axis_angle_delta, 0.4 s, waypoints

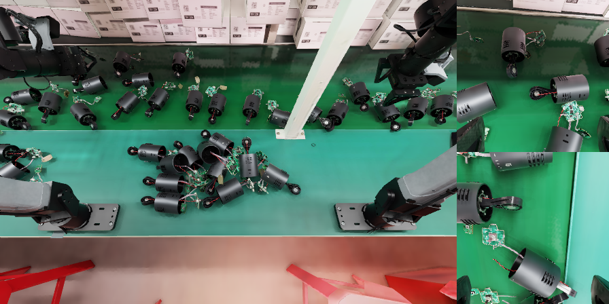R 342 -471 139, 10 -5 -99, -99 1 -10, 85. L 416 435 186, 81 -13 -58, -6 -99 14, 79. Camera -84 -5 560, 46 0 -89, 0 -100 0

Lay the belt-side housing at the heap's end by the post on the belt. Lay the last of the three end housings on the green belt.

right position: 0.1 0.1 0.9; rotation: 0.00 -0.95 0.31 1.6; gripper: 8.6
left position: 0.0 -0.1 0.4; rotation: -0.26 -0.97 -0.01 0.7; gripper: 8.0
